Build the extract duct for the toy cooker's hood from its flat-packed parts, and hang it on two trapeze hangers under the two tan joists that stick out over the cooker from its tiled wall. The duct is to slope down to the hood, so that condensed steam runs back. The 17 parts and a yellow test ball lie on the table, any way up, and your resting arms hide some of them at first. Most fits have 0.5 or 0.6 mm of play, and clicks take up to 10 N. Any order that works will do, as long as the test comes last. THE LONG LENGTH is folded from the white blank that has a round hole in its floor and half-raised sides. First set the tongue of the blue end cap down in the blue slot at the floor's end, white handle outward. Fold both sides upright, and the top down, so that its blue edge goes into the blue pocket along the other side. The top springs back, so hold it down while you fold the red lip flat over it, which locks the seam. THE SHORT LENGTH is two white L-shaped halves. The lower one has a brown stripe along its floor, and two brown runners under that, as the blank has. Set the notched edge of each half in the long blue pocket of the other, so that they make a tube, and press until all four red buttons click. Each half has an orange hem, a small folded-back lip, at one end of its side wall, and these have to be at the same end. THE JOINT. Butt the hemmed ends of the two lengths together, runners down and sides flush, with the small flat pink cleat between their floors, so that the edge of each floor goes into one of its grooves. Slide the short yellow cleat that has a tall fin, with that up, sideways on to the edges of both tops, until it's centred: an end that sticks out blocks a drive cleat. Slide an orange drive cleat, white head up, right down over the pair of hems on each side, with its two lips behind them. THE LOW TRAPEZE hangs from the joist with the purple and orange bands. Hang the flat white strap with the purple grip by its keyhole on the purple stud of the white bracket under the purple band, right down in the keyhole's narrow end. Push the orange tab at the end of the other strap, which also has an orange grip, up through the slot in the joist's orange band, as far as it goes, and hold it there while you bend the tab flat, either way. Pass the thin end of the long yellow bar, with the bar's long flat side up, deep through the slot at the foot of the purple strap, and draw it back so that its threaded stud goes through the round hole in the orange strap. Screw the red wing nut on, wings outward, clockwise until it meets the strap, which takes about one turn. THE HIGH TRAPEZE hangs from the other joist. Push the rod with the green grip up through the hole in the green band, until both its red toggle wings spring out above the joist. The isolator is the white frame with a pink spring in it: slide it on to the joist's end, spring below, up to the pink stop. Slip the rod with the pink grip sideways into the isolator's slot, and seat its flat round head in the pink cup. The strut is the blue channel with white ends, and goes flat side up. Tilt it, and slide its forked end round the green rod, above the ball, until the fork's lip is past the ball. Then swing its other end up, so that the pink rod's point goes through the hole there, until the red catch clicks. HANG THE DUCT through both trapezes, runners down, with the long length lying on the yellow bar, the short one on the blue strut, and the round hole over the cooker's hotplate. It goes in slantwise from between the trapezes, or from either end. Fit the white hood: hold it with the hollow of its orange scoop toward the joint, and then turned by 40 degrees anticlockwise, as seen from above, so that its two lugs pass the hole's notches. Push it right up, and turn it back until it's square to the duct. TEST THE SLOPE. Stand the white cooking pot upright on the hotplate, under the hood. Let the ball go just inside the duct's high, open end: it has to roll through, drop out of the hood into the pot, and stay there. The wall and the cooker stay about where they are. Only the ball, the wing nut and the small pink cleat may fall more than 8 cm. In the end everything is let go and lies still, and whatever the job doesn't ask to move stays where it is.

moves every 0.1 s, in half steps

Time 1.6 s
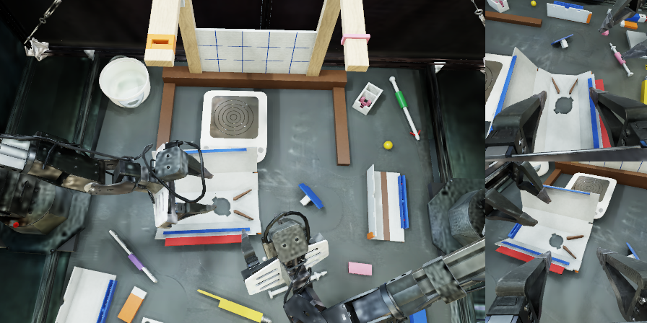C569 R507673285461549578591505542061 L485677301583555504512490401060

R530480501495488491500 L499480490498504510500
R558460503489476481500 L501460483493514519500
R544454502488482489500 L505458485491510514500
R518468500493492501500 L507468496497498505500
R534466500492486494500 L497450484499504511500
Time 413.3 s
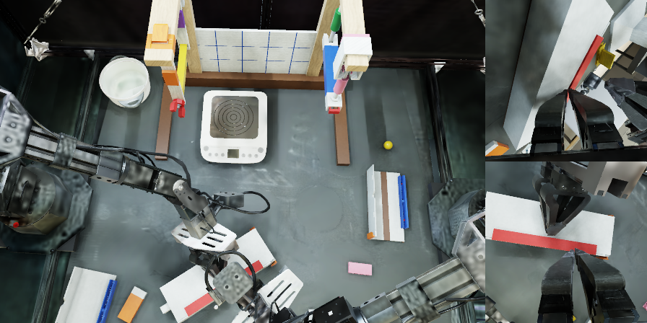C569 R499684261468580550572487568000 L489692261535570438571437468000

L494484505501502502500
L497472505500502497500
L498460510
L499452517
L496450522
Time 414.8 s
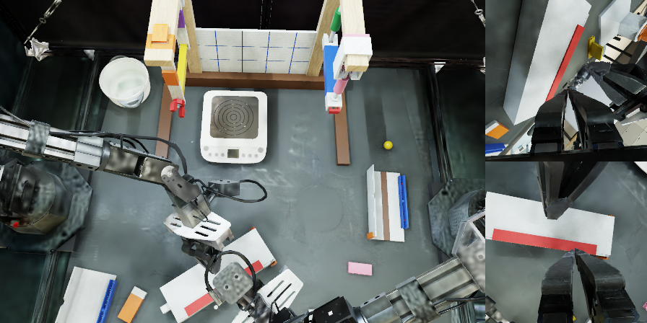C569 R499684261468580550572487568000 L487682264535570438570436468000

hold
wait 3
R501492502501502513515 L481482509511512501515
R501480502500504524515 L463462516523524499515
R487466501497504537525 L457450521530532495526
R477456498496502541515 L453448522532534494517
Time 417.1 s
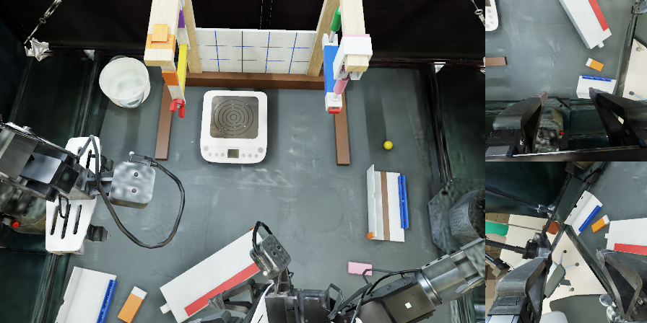C569 R482653245407538504535582545060 L448640282515599496498496400059

R519494467469476503500 L494486505513510499500
R528506468469474495500 L504500502506504500500
R535516470471474488500 L507504499
R544526475474476483500 L506504498
R552536481477478477500 L507504496
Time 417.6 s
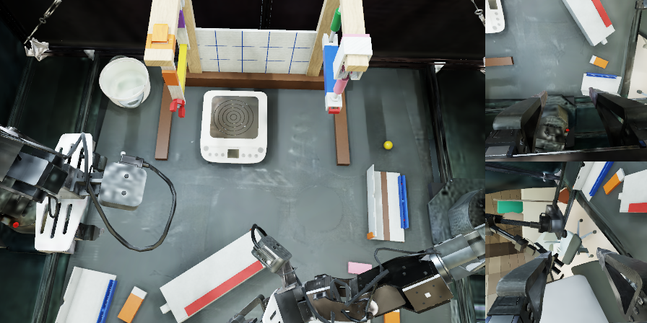C569 R488654237412541477534590527060 L447639283516599499496499400059

R559546486481480472500 L507504496
R564552492482482468500 L504504499
R570556498484488463500 L502500499
R571560505483492462500
R549546508489496472500
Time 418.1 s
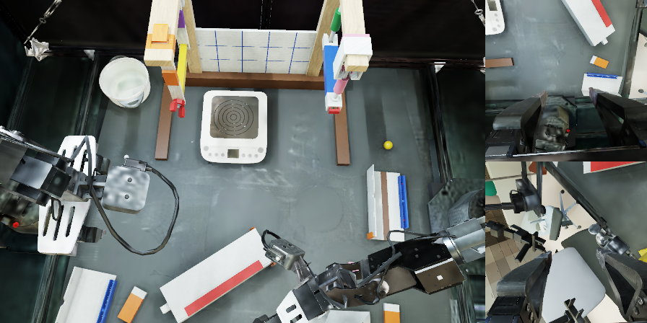C569 R502664234427557461553582520060 L447639283515599499495500400059

R550544512493500471500
R561550516495500467500
R553546515499498472500
R552548521501502470500
R561554527502504466500
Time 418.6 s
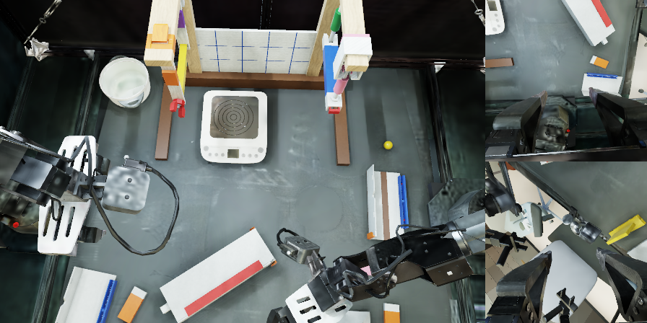C569 R512670235439568458568571517060 L447639283515599499495500400059

R555550524503504470500
R558548527503504470500
R562552531506508468500
R555546529505508472500
R559546534506508471500
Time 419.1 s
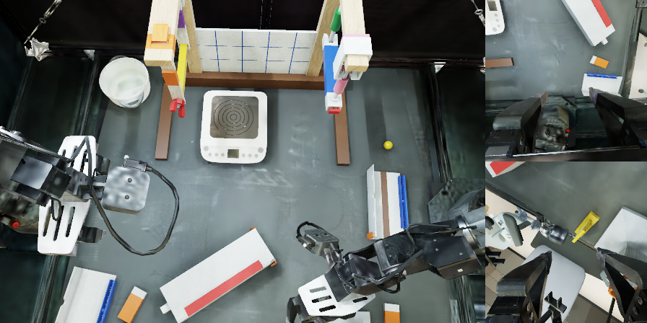C569 R525679240456581463584552515060 L447639283515599499494500400059

R565548539508510467500
R559544534509510471500
R561544537510512472500
R566546543512514468500
R558540537510510472500
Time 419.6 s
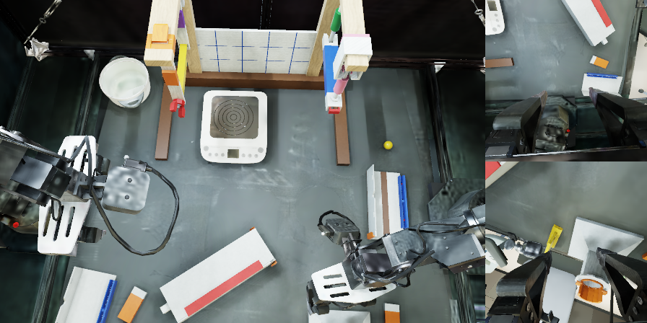C569 R537686247470591472594533510060 L447639283515599499494500400059

R561538543513512473500
R568538547516516470500
R560536541515514474500
R559534544516512476500
R559532544516514476500
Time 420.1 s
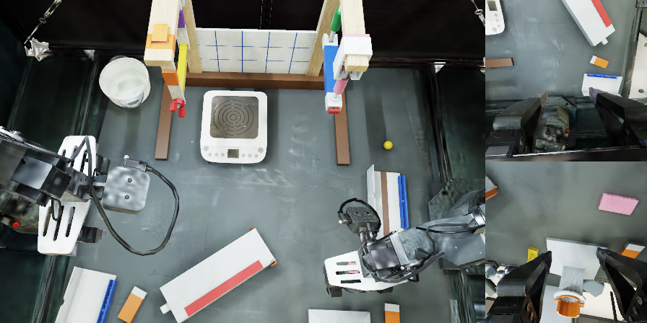C569 R548691256484597484599517503060 L447639283515599499494500400059

R559530544516514476500
R542524530511510482500
R538522528509508486500
R536520527509508486500
R536520527509508486500
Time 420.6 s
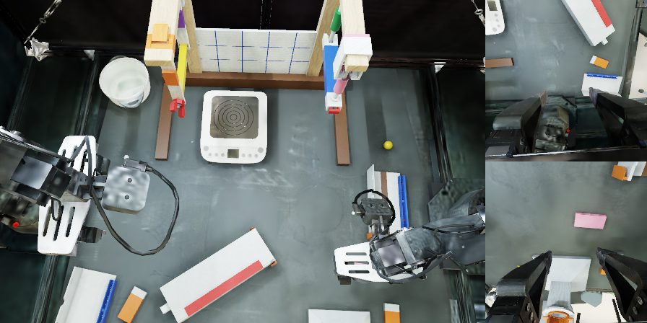C569 R555693262491599493600509498060 L447639283515599499494500400059

R532520522509508486500
R530520519508508488500
R530520519508506488500
R530518516506506489500
R530518516506506489500
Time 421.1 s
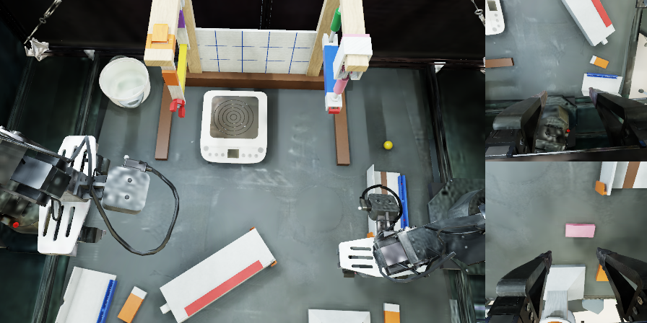C569 R558693265495600498600505494060 L447639283515599499494500400059

R527516513506506489500
R523518512505504490500
R518516506502502493500
R518516503501500492500
R515514502501502492500
R517516504501502492500
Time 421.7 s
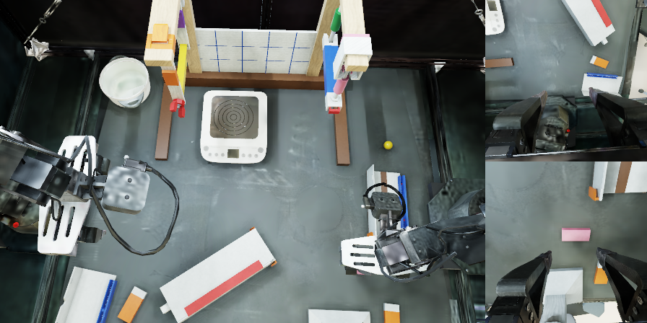C569 R560694266497600500600503492060 L447639283515599499494500400059

R513514502500502494500
R514514504500500494500
R510512502
R504506502
R501504502
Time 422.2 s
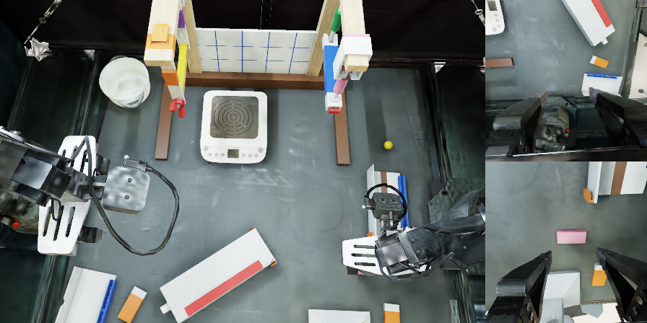C569 R561695266499600500600501492060 L447639283515599499494500400059

hold
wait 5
R501512502502502499500
R500524500
R503532500502504499500
R503530500
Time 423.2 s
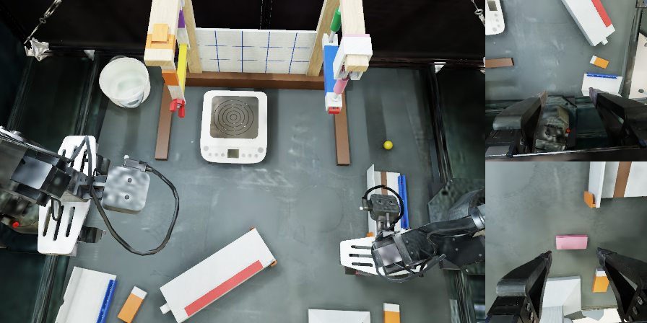C569 R562699267500600500600500491060 L447639283515599499494500400059

R502526499
R502516499
R503514500
R503516500
R503518500
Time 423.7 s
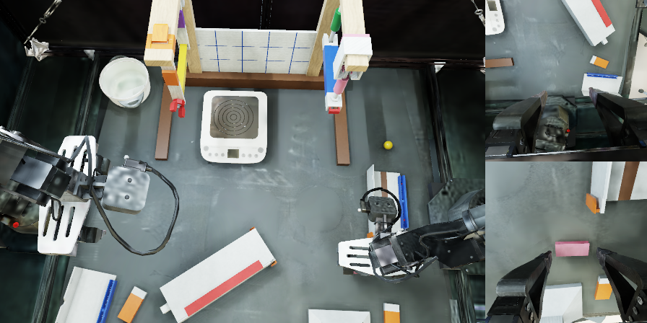C569 R562703267500600500600500491060 L447639283515599499494500400059

R502518499
R502514499
R502508499
R503504500
hold
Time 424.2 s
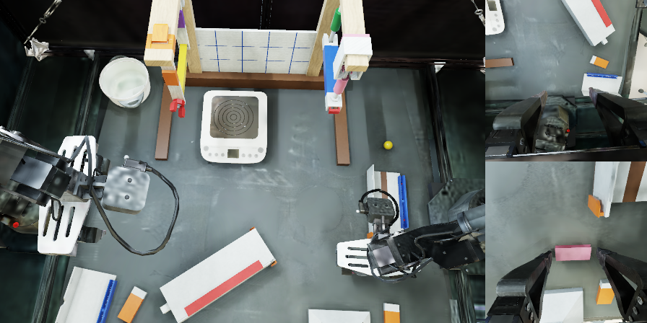C569 R562705267500600500600500490060 L447639283515599499494500400059

hold
hold
hold
hold
hold
R502500499500500500474
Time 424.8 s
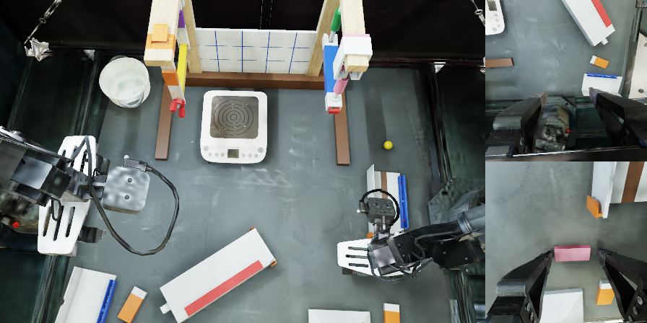C569 R562705267500600501599500490054 L447639283515599499494500400059

R500500500500500500474
R502500499500500500486
R500500500500500500489
R499500498500500500489
R502500499500500500489
R500500500
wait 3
R497476500
R494452502
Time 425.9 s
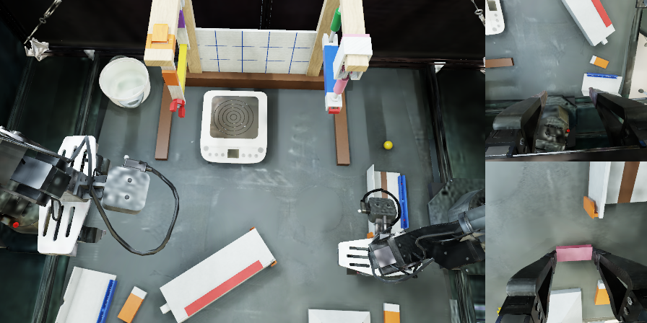C569 R563704267502600501599499490047 L447639283515599499494500400059

R473452508498514501490
R448462513498526504490
R428478520498538504490
R419490526500542503490
R416496528500544503490
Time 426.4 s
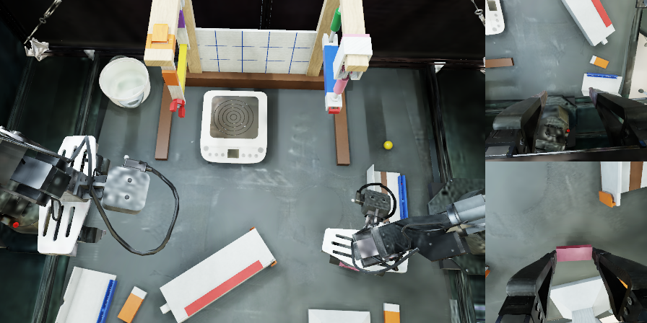C569 R552700270501600501595499468047 L447639283515599499494500400059

R416498528500544503490
R414498532500542503490
R413496531500542503490
R414496532501544504490
R416496531501542504490
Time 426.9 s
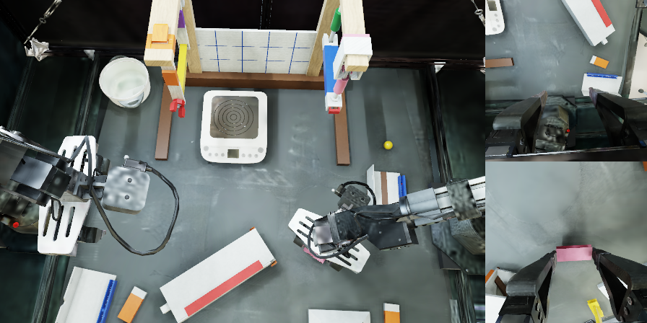C569 R536701275502600501579499439047 L447639283515599499494500400059

R440492523500526506490
R446492523500524503490
R446494520500526503490
R447494522500526503490
R459490517500518503490
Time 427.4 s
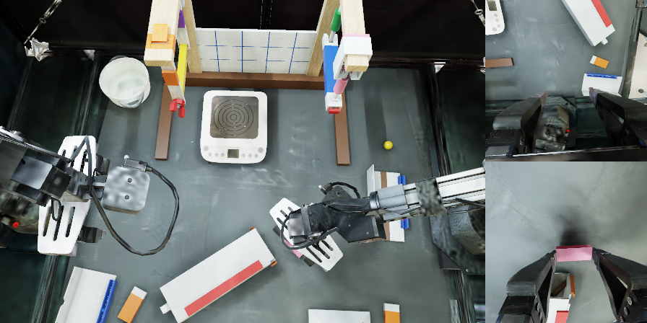C569 R527702278502600501567500426047 L447639283515599499494500400059

R463488516498516504490
R465490515500516506490
R465490515500516506490
R469488513500512503490
R469488513500510503490
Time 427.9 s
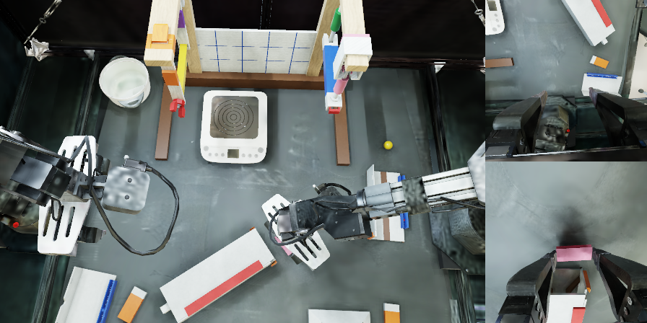C569 R522702280502600501560500420046 L447639283515599499494500400059

R471486515500512506490
R469486513500512506490
R474486512500510506490
R479486510500506503490
R484488509
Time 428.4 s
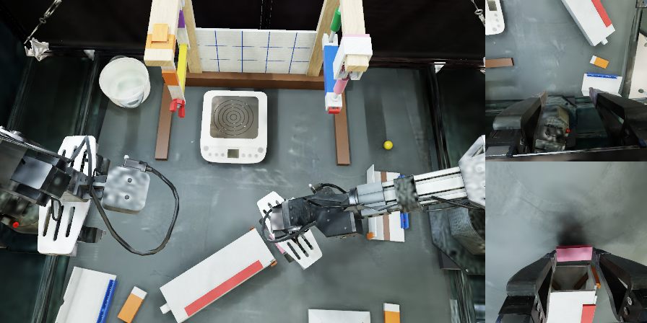C569 R519703281502600501555500417046 L447639283515599499494500400059

R487488509
R487486509500504506490
R485486507500504506490
R487486509
R488486508
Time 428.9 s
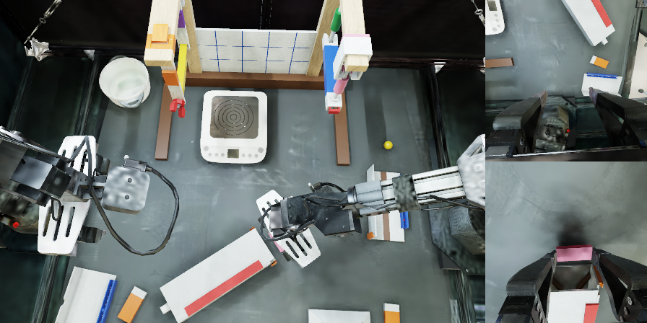C569 R519702282502600501554500416046 L447639283515599499494500400059

R494490505
R493490501
R494490500
R497492500
R497494500
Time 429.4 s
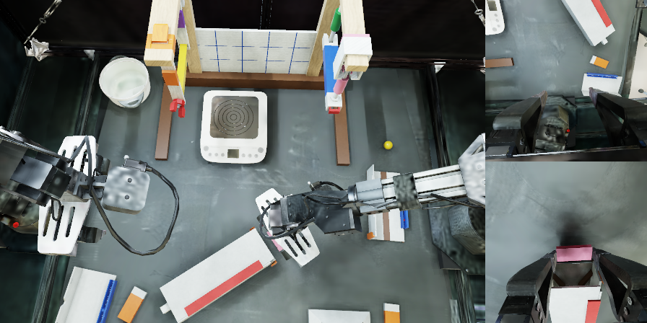C569 R518701282501600501554501416046 L447639283515599499494500400059

R499496498
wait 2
R499506498
R497514497497500500490
R497520497
R500524497
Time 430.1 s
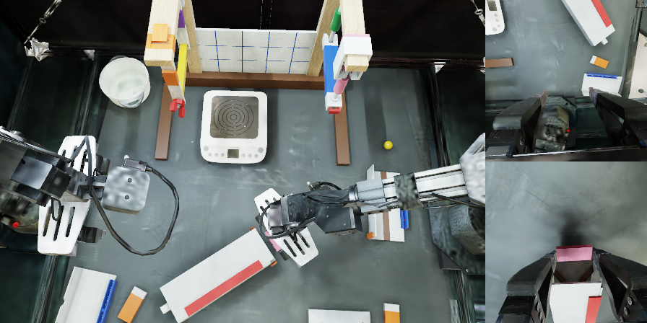C569 R517701282498600500553501415046 L447639283515599499494500400059

R503526497
R504528499
R506532498
R507530499
R509526498
